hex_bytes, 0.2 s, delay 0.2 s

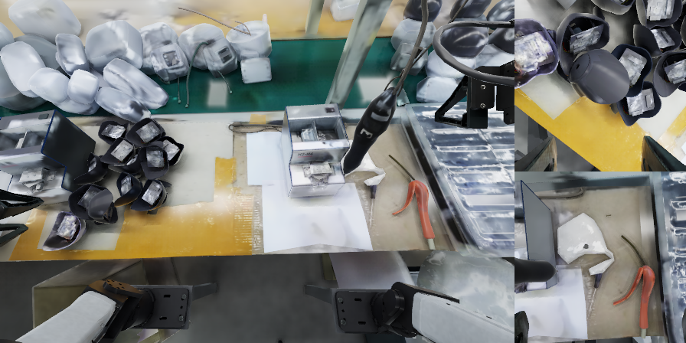R 312 235 205, 1 89 45, 100 0 -3, 98. L -405 348 92, 9 90 44, 56 -41 72, 54. Camera 543, -1 90 44, 100 2 0

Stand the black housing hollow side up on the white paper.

8008008008008008000008456A98477EC7E66369E9
